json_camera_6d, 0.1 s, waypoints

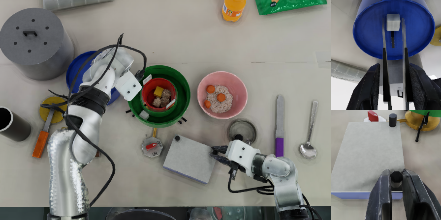R 124 108 873, -81 -18 55, 36 -91 22, 12. L -157 -92 847, -36 -1 93, -63 74 -23, 27. Camera 923, 0 -29 -96
{"right": {"position": [0.124, 0.108, 0.873], "rotation": [-0.458, -0.380, -0.804, 0.358, -0.906, 0.225], "gripper": 0.012}, "left": {"position": [-0.157, -0.092, 0.847], "rotation": [0.688, 0.675, 0.267, -0.632, 0.738, -0.235], "gripper": 0.027}}

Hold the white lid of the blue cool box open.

{"right": {"position": [0.124, 0.107, 0.875], "rotation": [-0.442, -0.424, -0.791, 0.364, -0.890, 0.274], "gripper": 0.030}, "left": {"position": [-0.157, -0.092, 0.846], "rotation": [0.689, 0.674, 0.266, -0.633, 0.739, -0.233], "gripper": 0.027}}
